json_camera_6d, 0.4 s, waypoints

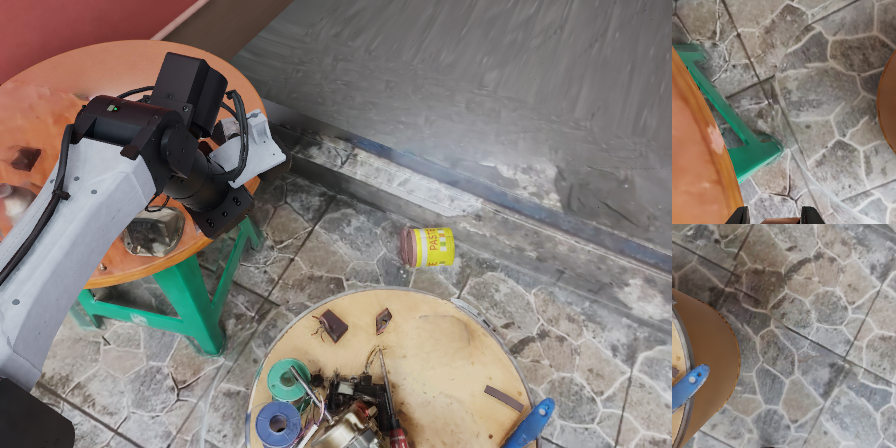R 374 78 443, 0 12 99, 100 -1 0, 98. L -130 -21 680, 19 23 95, 61 74 -30, 17. Camera 705, 0 -55 -83
{"right": {"position": [0.374, 0.078, 0.443], "rotation": [-0.008, -0.992, 0.123, 1.000, -0.008, 0.004], "gripper": 0.098}, "left": {"position": [-0.130, -0.021, 0.680], "rotation": [0.773, -0.635, -0.003, 0.605, 0.738, -0.299], "gripper": 0.017}}

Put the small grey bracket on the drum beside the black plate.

{"right": {"position": [0.374, 0.078, 0.443], "rotation": [-0.009, -0.992, 0.123, 1.000, -0.008, 0.005], "gripper": 0.098}, "left": {"position": [-0.075, -0.033, 0.640], "rotation": [0.745, -0.662, -0.083, 0.630, 0.739, -0.238], "gripper": 0.000}}
